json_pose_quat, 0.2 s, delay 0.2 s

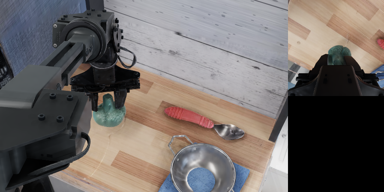R 328 113 78, -2 0 -100, 56 -83 -2, 26. Camera 0 -115 626, 53 26 -81, 44 -90 0
{"arm": {"position": [0.328, 0.113, 0.078], "rotation": [0.005, -0.956, -0.295, 0.010], "gripper": 0.026}}

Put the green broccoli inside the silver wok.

{"arm": {"position": [0.329, 0.113, 0.082], "rotation": [0.004, -0.953, -0.304, 0.001], "gripper": 0.000}}
